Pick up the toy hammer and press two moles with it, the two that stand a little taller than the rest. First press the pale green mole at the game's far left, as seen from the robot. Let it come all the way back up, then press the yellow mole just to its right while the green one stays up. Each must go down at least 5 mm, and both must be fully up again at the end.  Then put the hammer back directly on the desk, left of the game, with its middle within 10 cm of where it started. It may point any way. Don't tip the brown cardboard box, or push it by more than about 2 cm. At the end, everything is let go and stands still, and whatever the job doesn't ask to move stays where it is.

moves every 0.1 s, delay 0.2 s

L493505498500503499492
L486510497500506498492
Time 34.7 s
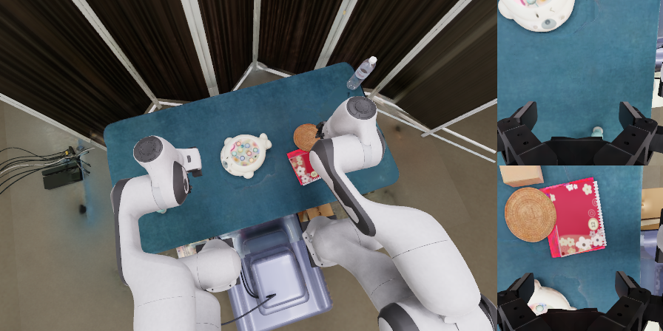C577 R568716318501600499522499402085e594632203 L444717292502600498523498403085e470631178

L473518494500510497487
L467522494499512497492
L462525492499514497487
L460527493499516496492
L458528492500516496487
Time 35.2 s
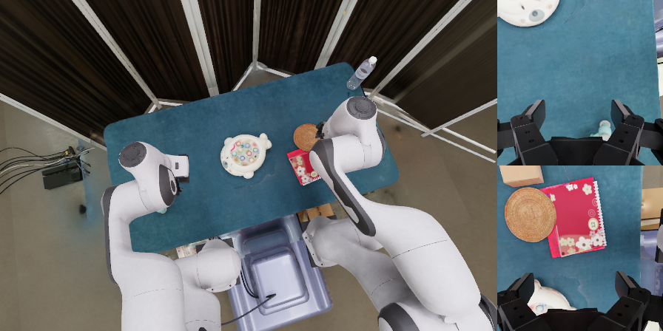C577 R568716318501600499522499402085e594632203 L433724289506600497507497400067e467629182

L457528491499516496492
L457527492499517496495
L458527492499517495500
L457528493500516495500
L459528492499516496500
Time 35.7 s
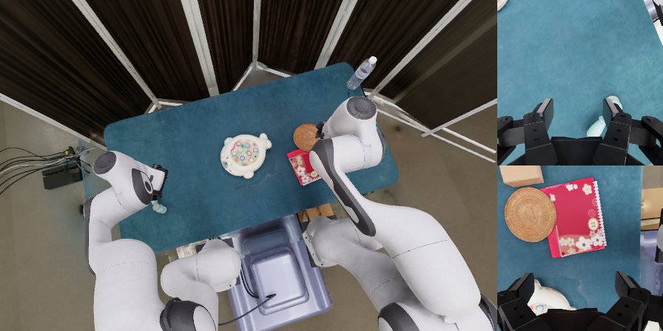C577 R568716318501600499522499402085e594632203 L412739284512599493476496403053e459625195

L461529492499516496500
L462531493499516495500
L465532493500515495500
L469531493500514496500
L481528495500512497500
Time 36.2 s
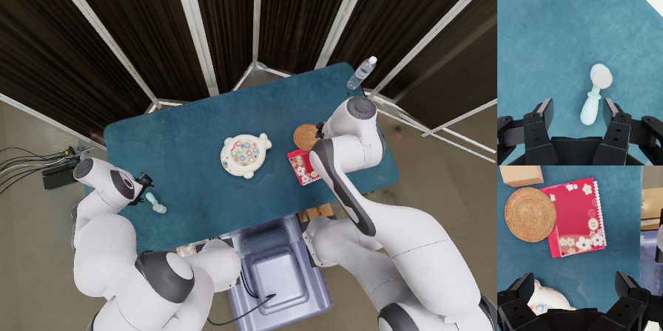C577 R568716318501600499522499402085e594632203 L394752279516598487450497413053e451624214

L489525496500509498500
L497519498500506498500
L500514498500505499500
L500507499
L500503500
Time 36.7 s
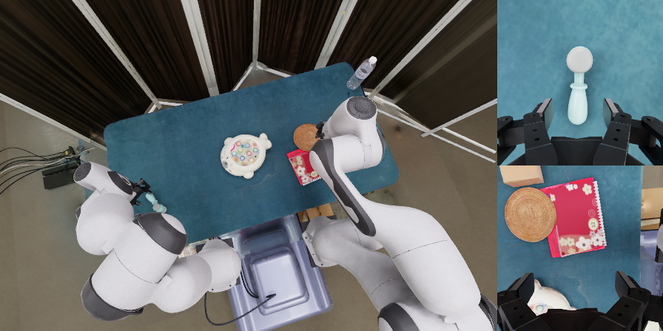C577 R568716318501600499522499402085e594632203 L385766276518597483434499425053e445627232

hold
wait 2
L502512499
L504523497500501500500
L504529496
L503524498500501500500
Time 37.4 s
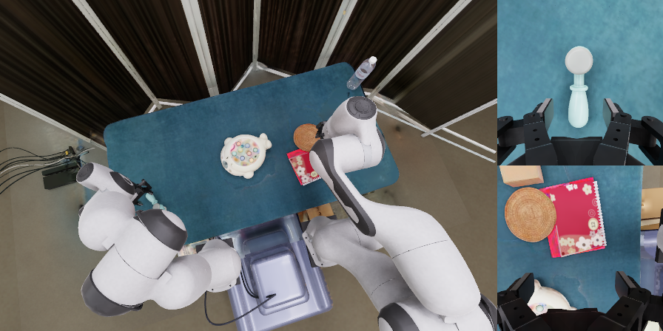C577 R568716318501600499522499402085e594632203 L386770275519597483432500426053e445628234

L502516499
L501513498500501500500
L501511499
L501509500
L501508499
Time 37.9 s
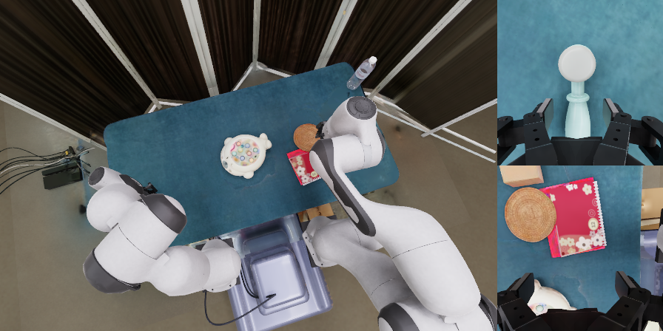C577 R568716318501600499522499402085e594632203 L387779273518597482431500428053e443631242

L501508498
L501507499
L501506500
L501506500
L500504499500500500460
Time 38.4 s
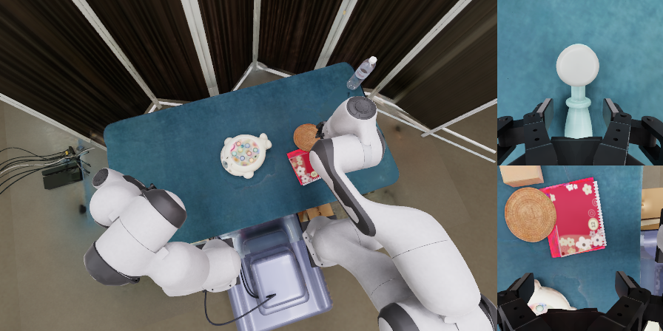C577 R568716318501600499522499402085e594632203 L388783273518597482431499428053e442633245

L500502500500500500460
L499500500500500500464
L499500500500500500473
L500500500500500500482
L500500500500500500488
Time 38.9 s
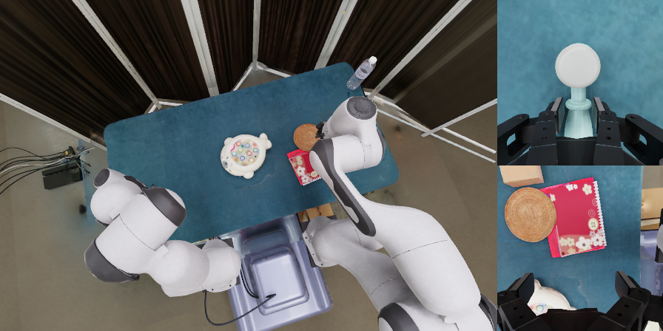C577 R568716318501600499522499402085e594632203 L388785273518597482431499428028e442633246

L500500500500500500488
L500500500500500500488
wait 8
L501494501
L502487501
L505472503501498501490
L507464503501497501490
L517458509501495502490
L524457515500493503490
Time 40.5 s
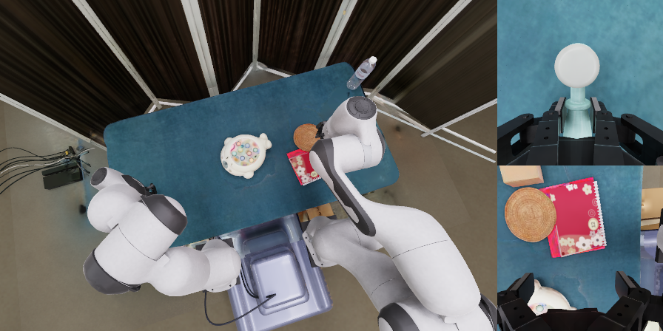C577 R568716318501600499522499402085e594632203 L389778274517597483432500427025e444630240

L535466524501492504490
L540476526501492503490
L544491528501492503490
L544496530501492504490
L544498531502492504490
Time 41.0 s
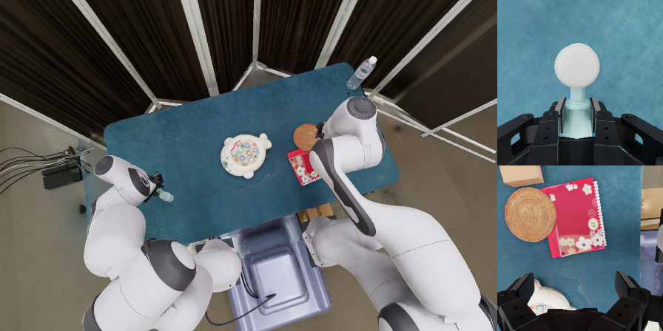C577 R568716318501600499522499402085e594632203 L404761285515598488442499418025e451624219

L545499530502492503490
L545499531502492503490
L545499532502493503490
L544499531502492504490
L543500531502492503490
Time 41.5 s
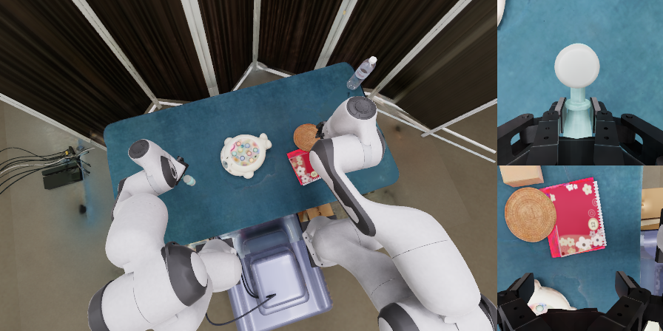C577 R568716318501600499522499402085e594632203 L425760300510599492453498412025e454624219

L543499532502492503490
L543500532502492503490
L543500533502492504490
L544501532501492504490
L539503529501493503490
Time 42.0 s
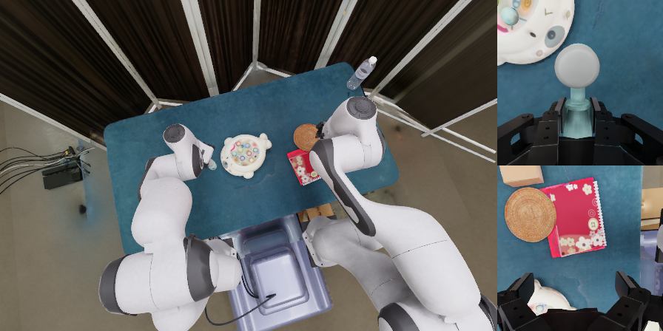C577 R568716318501600499522499402085e594632203 L450759318505600498468500405025e459624227

L534504527501494503490
L525505520501496502490
L521506517
L514505511
L510505508
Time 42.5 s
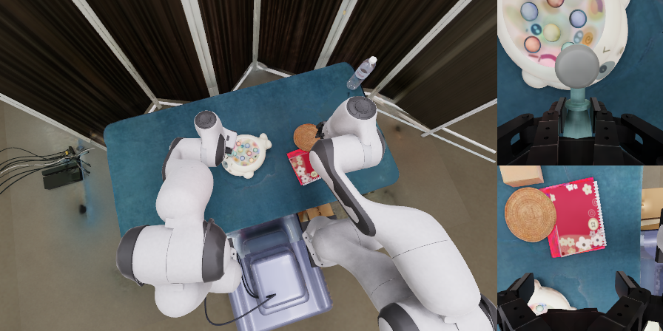C577 R568716318501600499522499402085e594632203 L468761331501600500477500403025e464627237

L505502503
L502501501
L500500501
hold
L498502500
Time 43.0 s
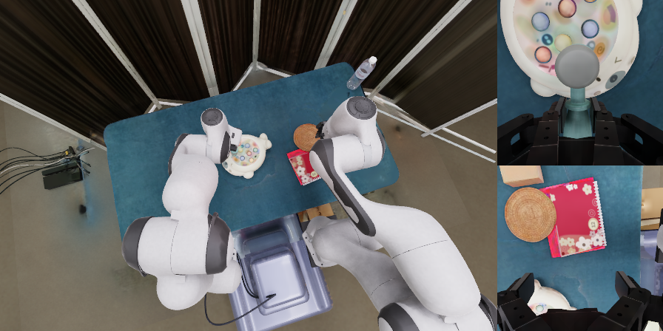C577 R568716318501600499522499402085e594632203 L472762333500600500477500403025e465628241

L497505498
L497508498
L498506498
L499506500
L499506500
L500507500
L500507500
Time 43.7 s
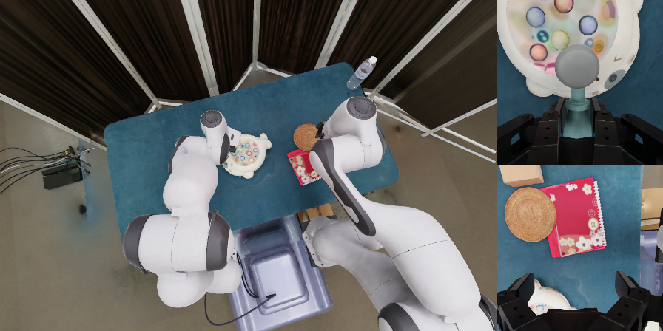C577 R568716318501600499522499402085e594632203 L471765333500600500477500403025e465629242

L500506501
L500504501
L500504501
L500504500
L500505500
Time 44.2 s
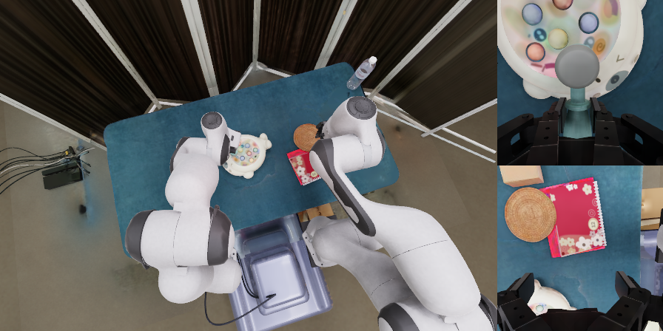C577 R568716318501600499522499402085e594632203 L470768333500600500478500403025e466630244

L500506500
L501503500
hold
hold
hold
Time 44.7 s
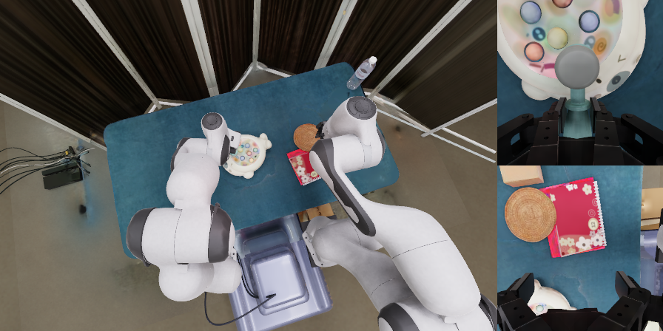C577 R568716318501600499522499402085e594632203 L470770333500600500477500403025e466630245

hold
L500494500
L500488500
L502482501
L503480501
L508486505
L513491508
L515499509
L513504509
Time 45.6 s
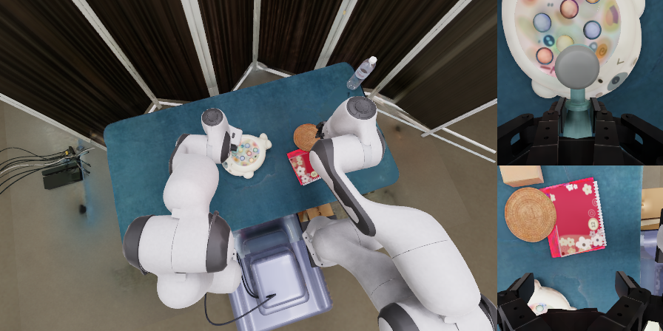C577 R568716318501600499522499402085e594632203 L473763334501600500477501403025e466628242

L506504505
L503505504
L501506501
L501507501
L500506501
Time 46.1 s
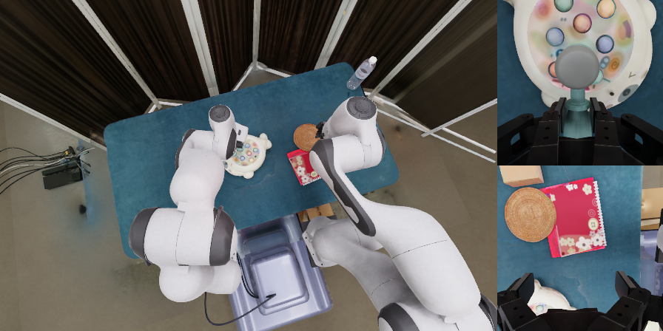C577 R568716318501600499522499402085e594632203 L478765337501600500477500403025e467630245

L500504501
L499505501
L500504501
L500504501
L500504501
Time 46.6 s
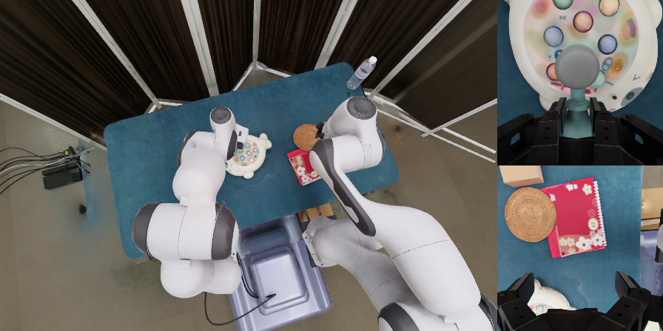C577 R568716318501600499522499402085e594632203 L478768337500600500477500403025e468631247

L500503500
hold
hold
hold
L500491500
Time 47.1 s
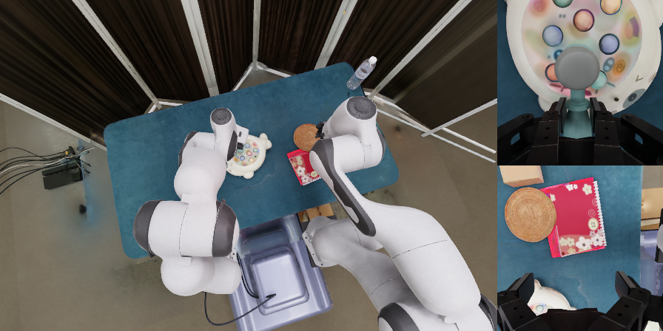C577 R568716318501600499522499402085e594632203 L478770337500600500477500403025e468631248

L500483500
L496473497
L493471495
L477477484499502500490
L464484475499505499490
L454493468499506498490
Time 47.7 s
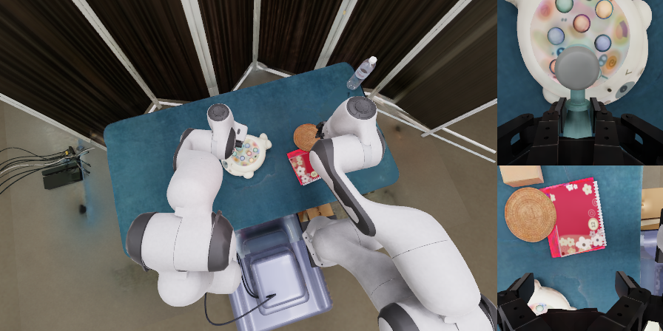C577 R568716318501600499522499402085e594632203 L476760336501600500477500403025e466628241

L456497468499507497490
L459501469499507497490
L458502469498507497490
L457501469499507497490
L458501469499507497490
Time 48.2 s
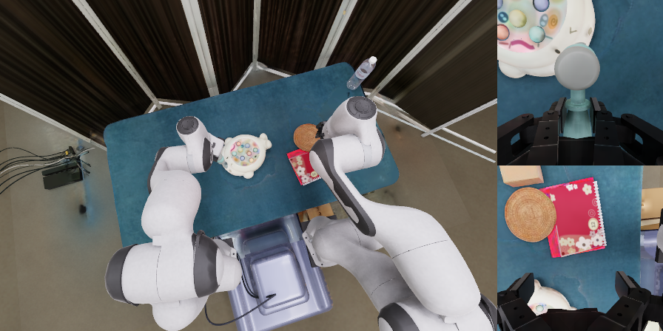C577 R568716318501600499522499402085e594632203 L454758321504600497466499406025e460625228

L458501469499507497490
L458501468498507497490
L457501469498507497490
L457501469498507497490
L457502469499508498490
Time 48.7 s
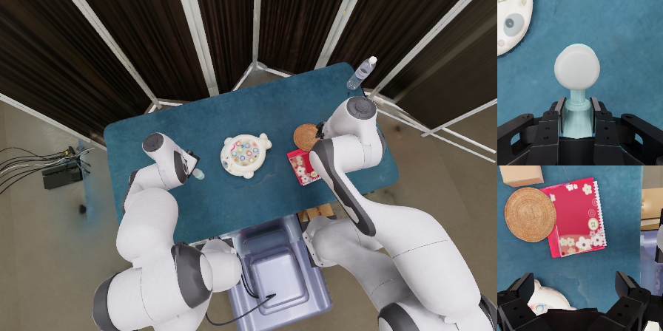C577 R568716318501600499522499402085e594632203 L434759306509599494456499410025e456624221

L457501469499508498490
L457501469498507497490
L456501468498507497490
L456506470498507497490
L458511470498507498490
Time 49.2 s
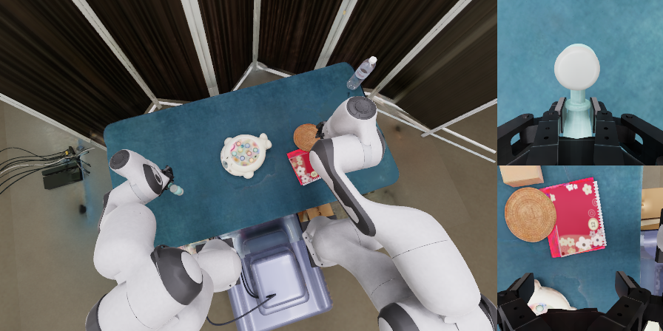C577 R568716318501600499522499402085e594632203 L410760288513599490443499418025e452624218

L463523474498507497490
L466531478498507498490
L477538486499506498490
L485538492499504499490
L494530498
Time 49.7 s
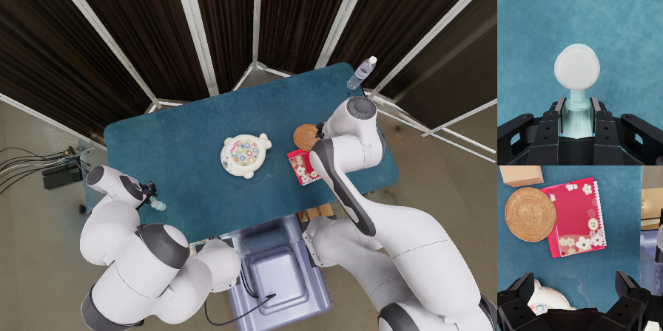C577 R568716318501600499522499402085e594632203 L392768275516598486434500425025e447626226

L495525499
L497515501
L498510500
L498505501
L499504500
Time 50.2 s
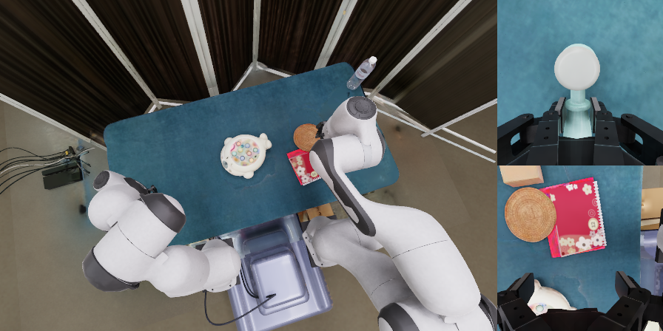C577 R568716318501600499522499402085e594632203 L388783272517597484432500427025e442632243

L499503500
hold
hold
hold
L499500500500501500523
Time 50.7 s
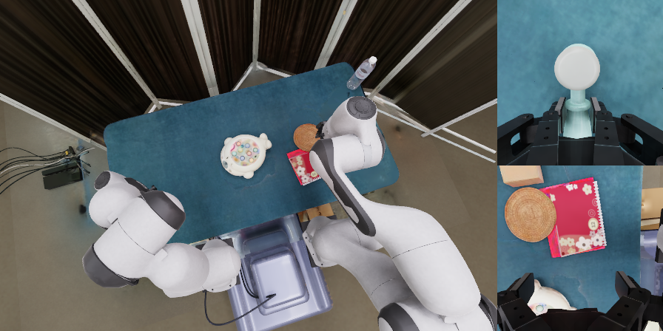C577 R568716318501600499522499402085e594632203 L388785272517597484432500427025e441633244

L499500500500501500523
L499500500500500500522
L500500500500500500513
L500500500500500500505
hold
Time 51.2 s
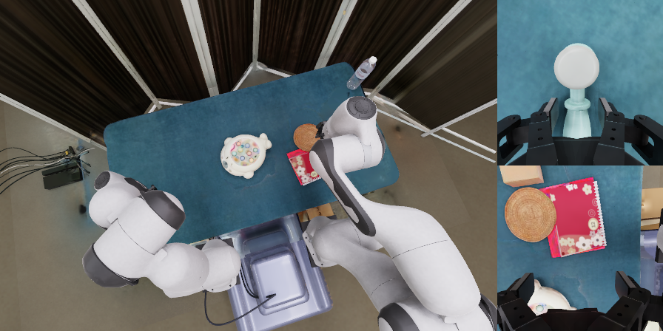C577 R568716318501600499522499402085e594632203 L388785272517597484431500427045e441632244

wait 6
L498489502
L496479504
L495463505500500499518
L495457505500500499518
L494455505499500500534
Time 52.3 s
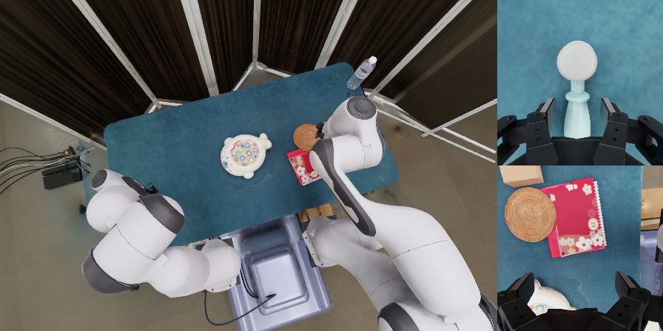C577 R568716318501600499522499402085e594632203 L387779274516597485431500427050e442631240

L494456506499500500525
L495463505499500500517
L496468504500500500509
L499484501
L501495500
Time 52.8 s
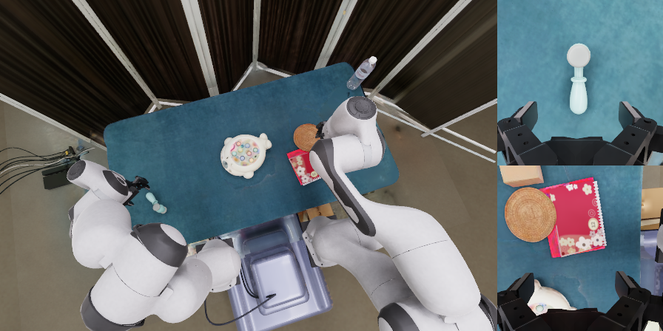C577 R568716318501600499522499402085e594632203 L383759277517597485432501427084e446626226

L501502499
hold
hold
hold
hold
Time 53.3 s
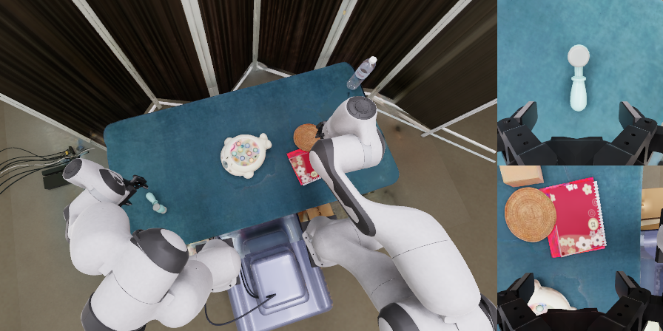C577 R568716318501600499522499402085e594632203 L383756277516597485431500427085e447625224

hold
hold
hold
hold
hold
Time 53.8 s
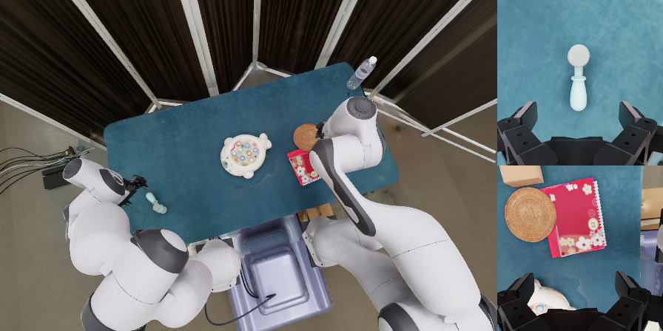C577 R568716318501600499522499402085e594632203 L383755277516597485431500427085e447625224

hold
hold
hold
hold
hold
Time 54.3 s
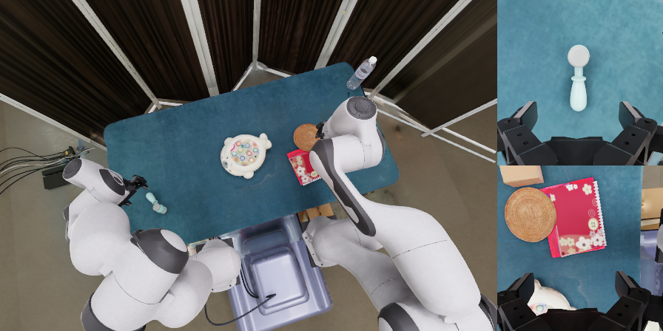C577 R568716318501600499522499402085e594632203 L383755277516597485431500427085e447625223

done
